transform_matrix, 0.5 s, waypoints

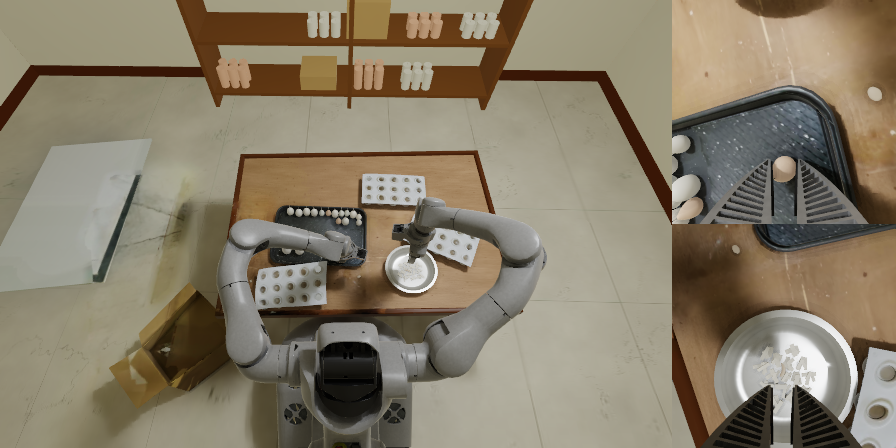R 439 -262 122, -1 -1 -100, 97 -26 0, 18. L 512 -18 32, 36 -12 -93, -88 29 -38, 22. Camera -145 17 1382, 51 1 -86, -1 -100 -1
right matrix: 0.259 0.966 -0.006 0.439 0.966 -0.259 -0.007 -0.262 -0.008 -0.004 -1.000 0.122; gripper: 0.018
left matrix: -0.309 -0.882 0.357 0.512 -0.951 0.286 -0.116 -0.018 0.000 -0.375 -0.927 0.032; gripper: 0.022

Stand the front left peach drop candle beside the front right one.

right gripper: 0.020
left matrix: -0.313 -0.880 0.357 0.512 -0.950 0.290 -0.118 -0.017 0.000 -0.376 -0.927 0.033; gripper: 0.037
